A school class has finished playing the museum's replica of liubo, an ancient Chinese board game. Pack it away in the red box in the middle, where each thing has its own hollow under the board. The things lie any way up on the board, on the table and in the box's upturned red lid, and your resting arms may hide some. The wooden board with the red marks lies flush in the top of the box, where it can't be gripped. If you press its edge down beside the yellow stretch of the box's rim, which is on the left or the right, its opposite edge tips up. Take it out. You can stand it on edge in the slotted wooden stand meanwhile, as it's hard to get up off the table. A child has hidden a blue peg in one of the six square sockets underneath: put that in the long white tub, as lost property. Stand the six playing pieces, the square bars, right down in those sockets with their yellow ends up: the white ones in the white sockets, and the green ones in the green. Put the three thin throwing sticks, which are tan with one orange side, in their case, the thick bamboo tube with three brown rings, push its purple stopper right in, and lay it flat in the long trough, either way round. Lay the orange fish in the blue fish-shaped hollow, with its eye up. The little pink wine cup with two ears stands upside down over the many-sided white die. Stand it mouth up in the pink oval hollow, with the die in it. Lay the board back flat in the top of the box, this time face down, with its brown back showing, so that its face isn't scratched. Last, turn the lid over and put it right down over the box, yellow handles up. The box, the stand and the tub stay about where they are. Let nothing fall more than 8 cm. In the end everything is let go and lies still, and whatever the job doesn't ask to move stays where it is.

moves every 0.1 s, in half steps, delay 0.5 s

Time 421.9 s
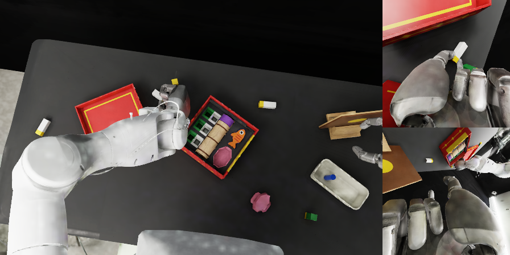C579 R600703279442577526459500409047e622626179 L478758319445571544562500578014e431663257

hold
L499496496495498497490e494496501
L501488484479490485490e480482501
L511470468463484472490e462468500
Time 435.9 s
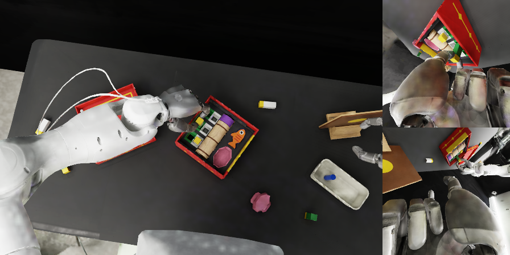C579 R600703279442577526459499409047e622626179 L504738297535592483552496585015e412656253

L500510500
L502510500
L502508498
L500506498
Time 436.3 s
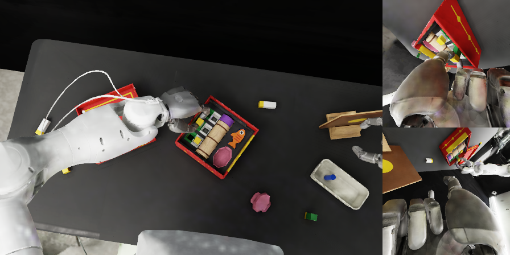C579 R600703279442577526459499409047e622626179 L504741297535592483552496585015e413657253

L500506500
L502506500
L502506498
L500506498
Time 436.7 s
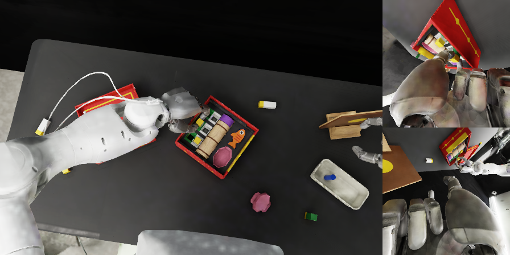C579 R600703279442577526459499409047e622626179 L504742297535592483553496585015e414658253

L500506500
L502508498
L502508498
L500506500
